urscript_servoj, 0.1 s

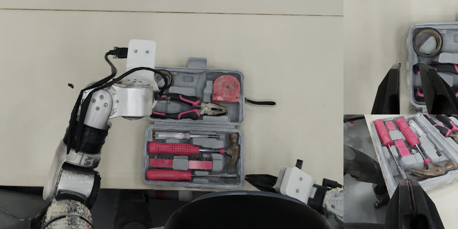R joints -34 -81 96 -8 40 -39 11, 154 -96 51, 27 85 -44, 95 -31 -1, 0. L joints -39 22 -10 3 -97 71 77, 320 112 62, 46 2 -89, 1 -100 -2, 19. Camera 76 46 728, 27 2 -96, 7 -100 0
servoj([-0.5973, -1.4145, 1.6679, -0.1476, 0.6910, -0.6815, 0.1880]) # right
rq_move(255) # right
servoj([-0.6835, 0.3797, -0.1753, 0.0456, -1.6970, 1.2355, 1.3500]) # left
rq_move(196) # left

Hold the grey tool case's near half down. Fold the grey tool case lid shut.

servoj([-0.5660, -1.3335, 1.6676, -0.0973, 0.6609, -0.6704, 0.1196]) # right
servoj([-0.8193, 0.3645, -0.2272, 0.3513, -1.6662, 1.2719, 1.2470]) # left
